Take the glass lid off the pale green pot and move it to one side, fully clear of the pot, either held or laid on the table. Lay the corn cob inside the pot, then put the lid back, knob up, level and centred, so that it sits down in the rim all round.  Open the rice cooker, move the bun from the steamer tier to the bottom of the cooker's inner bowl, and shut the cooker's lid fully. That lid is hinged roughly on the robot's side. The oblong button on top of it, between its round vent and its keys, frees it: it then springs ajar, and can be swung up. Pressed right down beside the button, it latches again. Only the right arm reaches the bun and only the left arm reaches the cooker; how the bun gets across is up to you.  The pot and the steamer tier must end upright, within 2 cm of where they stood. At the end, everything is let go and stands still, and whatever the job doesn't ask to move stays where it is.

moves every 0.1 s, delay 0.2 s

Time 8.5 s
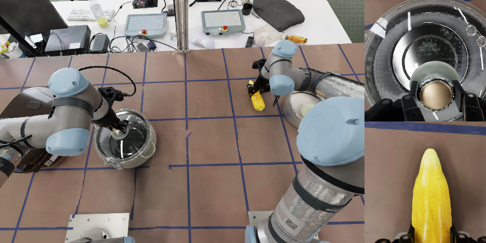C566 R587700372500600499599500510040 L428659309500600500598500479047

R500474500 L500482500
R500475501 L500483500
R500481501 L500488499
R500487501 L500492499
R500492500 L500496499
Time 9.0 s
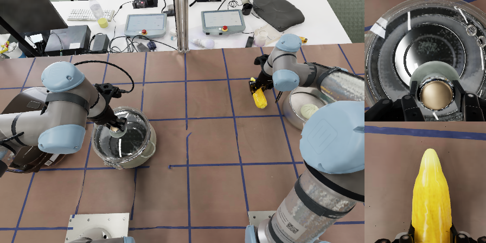C566 R587693372500600499599500510040 L428654309500600500598500479047

R500495500
R500497500
hold
hold
hold
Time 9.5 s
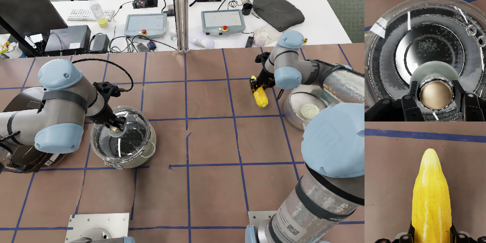C566 R587690372500600500599500510040 L428652309500600500598500479047

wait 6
L499498506
L495493520500499500490
L489486543500497500490
L480479568499494500490
L472475592499492500490
L463474612500490500490
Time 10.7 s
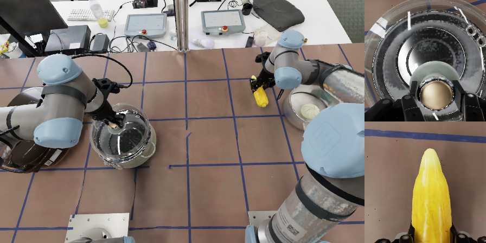C566 R587690372500600500599500510040 L427651314500600500598500480047

L456478625500488500490
L464485599500491500490
L460490601500490500490
L457496599500490500490
L454501601500490500490
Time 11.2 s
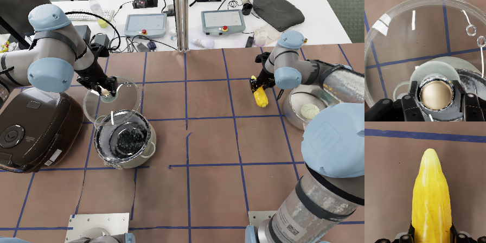C566 R587690372500600500599500510040 L417643345500600500599500489047

L453506596500490500490
L457509583500491500490
L467509562500493500490
L478507540500495500490
L487505523
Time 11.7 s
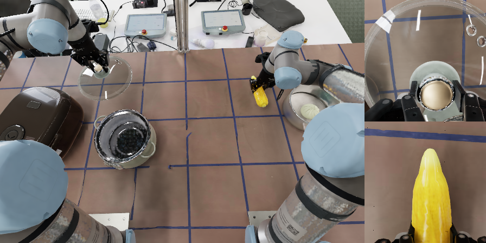C566 R587690372500600500599500510040 L404643373500600500600500499047

L493503512
L496502506
L498502503
hold
hold
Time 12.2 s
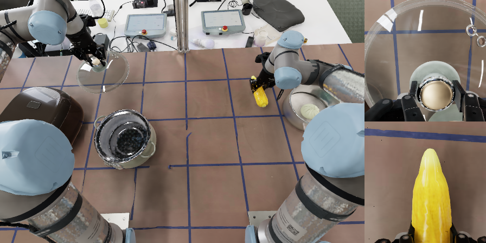C566 R587690372500600500599500510040 L400645381500600500600500503047

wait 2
R493499502500498500490
R472494505500495500490
R439488509500489500490
R398480510500483500490
R358472507500476500490
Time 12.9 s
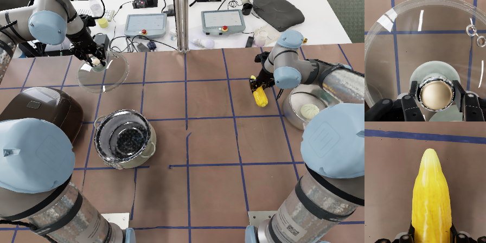C566 R585690373500600500599500512040 L400645382500600500600500503047

R378477504500480500490
R351471494500476500490
R387478492500482500490
R355471479500477500490
R388478480500482500490
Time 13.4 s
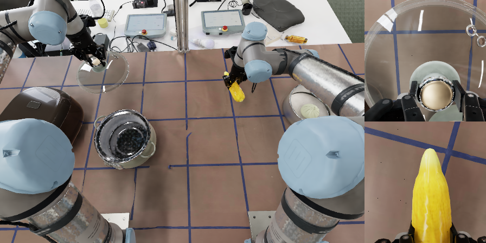C566 R550682375500600500595500532040 L400645381500600500600500503047

R353469462500476500490
R386476467500481500490
R353468446500475500490
R387475455500481500490
R358468431500476500490
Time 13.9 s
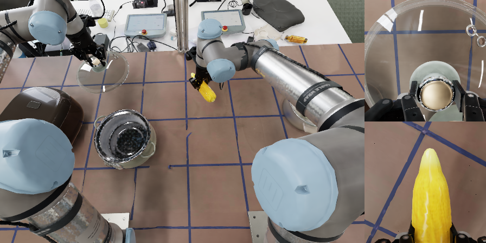C566 R511674368500600500586500551040 L400645381500600500600500503047

R392475444500481499490
R369469419500477499490
R402476435500482499490
R385471413499478500490
R415478432499484500490
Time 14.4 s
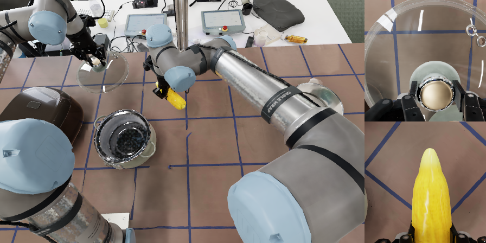C566 R473665350500600500572500569040 L400645381500600500600500503047

R404474414499481500490
R405472406500480500490
R425478423500484500490
R433480424500485500490
R450485441500489500490
